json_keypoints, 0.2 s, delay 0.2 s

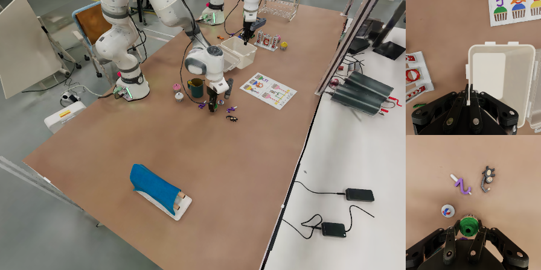R 487 -434 21, 0 0 -100, 29 -96 0, 53. L 428 144 99, 0 0 -100, -35 -94 0, 6. Camera 861 -1148 858, -32 50 -81, 86 50 -3
{"right": {"points": [486.9, -433.9, 141.4, 476.1, -399.1, 21.4, 497.1, -468.8, 21.4]}, "left": {"points": [427.7, 144.0, 218.7, 423.2, 132.0, 98.7, 432.2, 156.2, 98.7]}}

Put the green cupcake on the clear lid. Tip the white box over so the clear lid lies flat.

{"right": {"points": [485.8, -434.0, 142.4, 474.8, -399.2, 22.4, 496.0, -469.0, 22.4]}, "left": {"points": [430.7, 142.1, 223.3, 426.8, 132.8, 103.3, 434.0, 151.4, 103.3]}}
